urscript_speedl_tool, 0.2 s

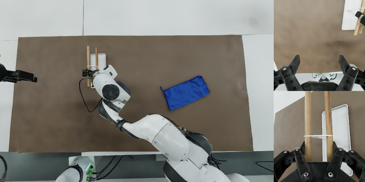R -272 762 197, -50 74 45, 84 54 3, 66. L -483 548 98, 5 100 -4, 100 -5 2, 89. Camera 870, 0 100 9, 100 1 0

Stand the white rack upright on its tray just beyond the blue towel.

speedl(in_tool([0.006, -0.002, 0.005, 0.00, 0.02, -0.01]), a=5) # right
rq_move(182) # right
speedl(in_tool([0.000, 0.000, 0.000, 0.00, 0.00, 0.00]), a=5) # left
rq_move(0) # left
